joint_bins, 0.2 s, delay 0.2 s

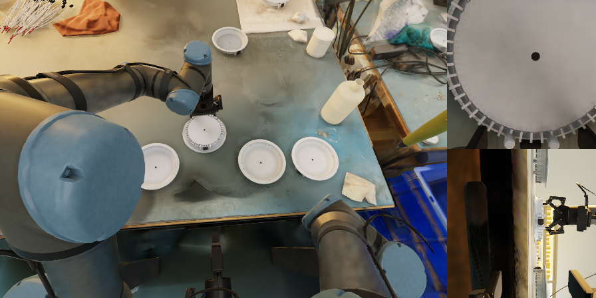R joints 39 -127 -123 -100 41 82, 112 12 9, 99 0 -10, 10 0 99, 68. L joints -111 -123 -95 -50 90 156, 559 32 12, 1 0 -100, -6 100 0, 87. Camera 82 22 731, 41 -8 -91, -8 -100 5

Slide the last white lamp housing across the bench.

127 128 128 128 127 128 198 126 132 122 129 128 126 254
